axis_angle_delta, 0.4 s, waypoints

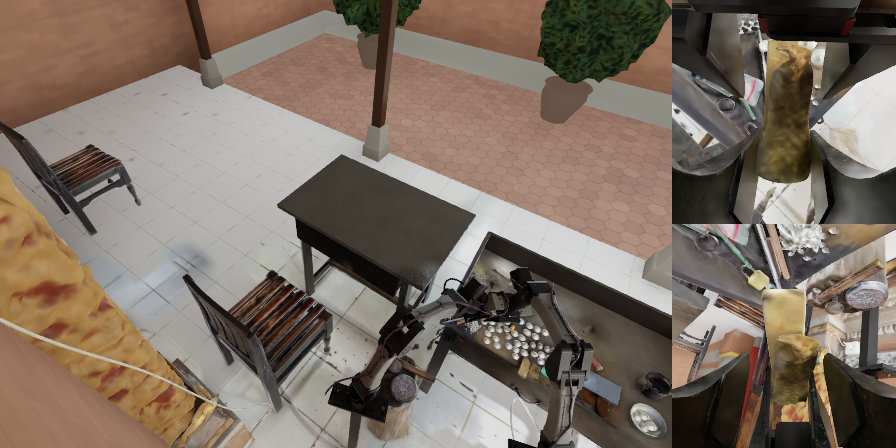R 415 -78 145, 9 36 -93, -92 -33 -21, 61. L 394 -36 150, 41 -61 -68, -91 -36 -22, 36. Camera -433 259 1379, 66 21 -72, 30 -95 0

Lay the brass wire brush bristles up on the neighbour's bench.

right position: -0.2 -0.1 -0.2; rotation: 0.09 1.00 0.00 1.0; gripper: 6.2
left position: 0.0 0.0 0.4; rotation: -0.81 -0.27 -0.52 0.5; gripper: 0.0
